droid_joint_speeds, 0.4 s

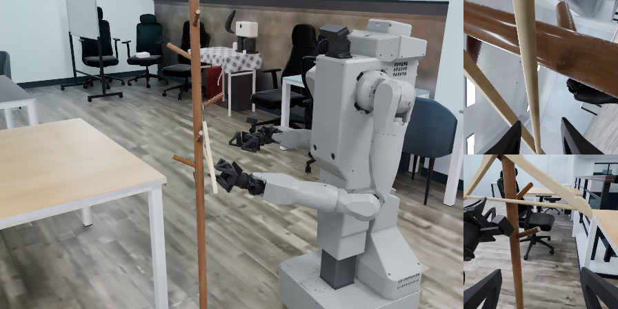R joints 30 -16 -3 138 -16 -17 8, 440 -195 923, 95 32 1, 32 -95 0, 70. L joints 10 6 -32 -94 -71 35 -25, 656 34 926, 88 12 46, 47 -18 -86, 35. Torso joints -415. Base. Head -14 28. Camera 1300 1423 1549, -43 -83 -34, -89 46 0

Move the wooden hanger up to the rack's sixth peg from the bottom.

[0.00, 0.00, 0.00, 0.00, 0.00, 0.00, 0.00, 0.21, 0.07, -0.05, 0.08, 0.05, -0.03, -0.06, 0.05, 1.00, 0.000, 0.000, 0.000, 0.000, 0.00, 0.00]
